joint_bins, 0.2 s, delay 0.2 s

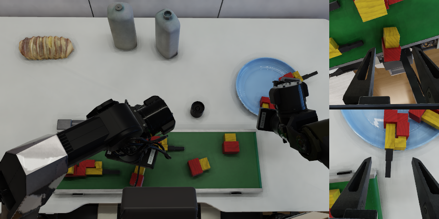R joints 14 89 -48 24 -12 21, 278 -291 87, 50 -6 -87, -12 -99 0, 52. L joints -58 116 -104 77 -8 -43, 153 52 110, -9 -10 -99, -25 -96 12, 49. Camera 1 2 865, 35 -2 -94, 0 -100 2

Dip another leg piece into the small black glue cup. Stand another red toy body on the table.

129 128 129 127 128 128 136 128 127 129 128 128 128 131
